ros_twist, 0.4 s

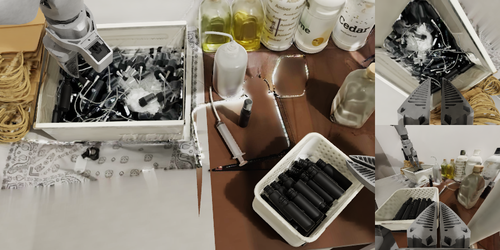R 332 -361 100, 67 53 -52, 59 -80 -6, 5. L 628 172 88, 19 10 -98, -66 75 -6, 32. Camera 67 -3 894, 44 -5 -90, -11 -99 0

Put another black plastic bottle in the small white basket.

right_twist: {linear: {x: 0.000, y: 0.000, z: 0.000}, angular: {x: 0.00, y: 0.00, z: 0.00}}
right_gripper: {position: 0.001}
left_twist: {linear: {x: 0.000, y: 0.003, z: -0.005}, angular: {x: 0.01, y: 0.01, z: 0.00}}
left_gripper: {position: 0.034}
